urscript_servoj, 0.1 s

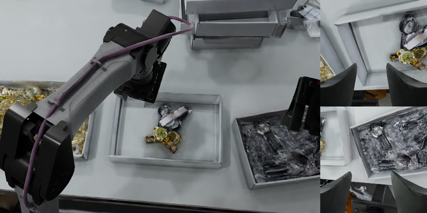R joints -17 80 80 -64 -19 -9, 293 -268 207, 49 19 -85, -1 -97 -22, 63. L joints -25 112 98 -65 -8 -14, 354 82 112, 23 5 -97, -17 -98 -9, 45. Camera -2 -16 861, 42 5 -91, 11 -99 0
servoj([-0.2975, 1.4003, 1.3998, -1.1220, -0.3328, -0.1531]) # right
rq_move(72) # right
servoj([-0.4397, 1.9632, 1.7116, -1.1354, -0.1450, -0.2476]) # left
rq_move(122) # left

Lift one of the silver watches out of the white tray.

rq_move(70) # right
servoj([-0.5477, 2.0766, 1.8658, -1.1156, 0.0124, 0.1298]) # left
rq_move(124) # left
